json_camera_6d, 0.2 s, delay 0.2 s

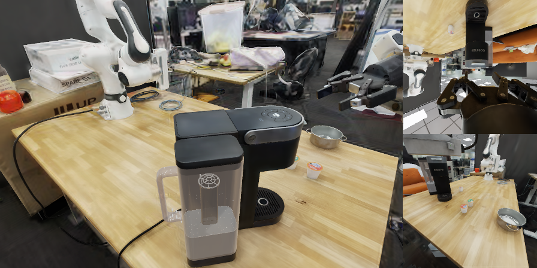R 300 -80 521, -92 40 4, 17 48 -86, 74. Camera 529, -3 -87 -50
{"arm": {"position": [0.300, -0.080, 0.521], "rotation": [0.363, 0.779, 0.511, 0.173, 0.482, -0.859], "gripper": 0.074}}

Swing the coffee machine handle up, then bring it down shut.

{"done": true}
